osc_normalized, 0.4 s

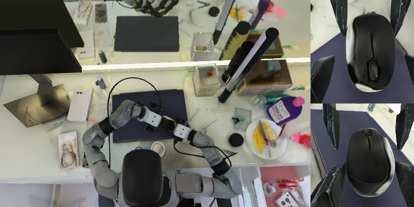R 247 -96 108, 54 76 -38, 84 -44 32, 56. L 266 -58 109, -12 -73 -67, -84 43 -32, 82. Camera -11 -30 1036, 36 -1 -93, -3 -100 -1

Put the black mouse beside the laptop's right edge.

[0.046, -0.129, -0.048, 0.047, 0.063, -0.225, 0.64, 0.031, 0.180, 0.166, 0.002, -0.002, 0.003, -1.00]
